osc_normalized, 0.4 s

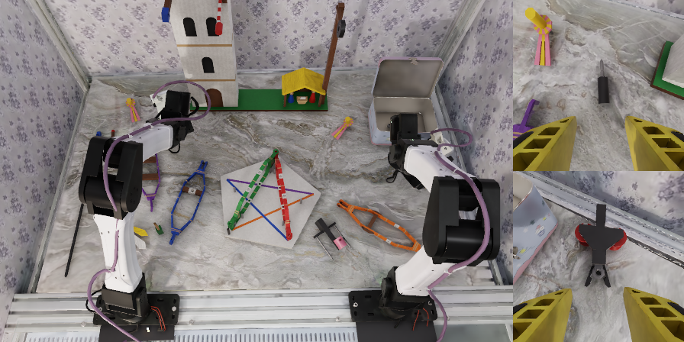R 335 -422 69, 26 -56 -79, -89 -45 3, 50. L 521 267 44, 64 29 -71, 41 -91 0, 46. Camera -152 2 953, 49 1 -87, -1 -100 -2

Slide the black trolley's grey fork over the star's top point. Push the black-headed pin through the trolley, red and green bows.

[0.002, 0.002, 0.001, 0.002, -0.003, 0.007, -0.08, 0.000, 0.000, 0.000, 0.000, 0.000, 0.000, 0.00]
